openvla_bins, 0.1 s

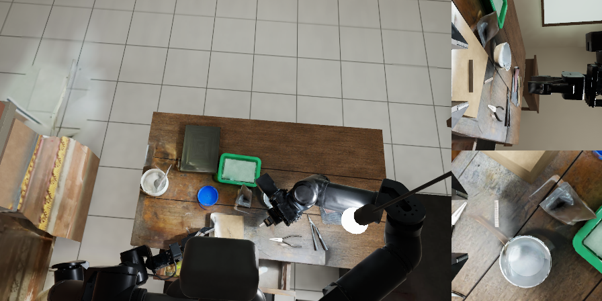R 178 237 1235, -2 35 94, 84 -50 20, 60. L -36 320 1271, 92 -34 19, 39 86 -32, 60. Camera 1348, 1 -36 -93

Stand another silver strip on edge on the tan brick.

128 128 128 128 128 128 144 127 127 126 128 128 128 144
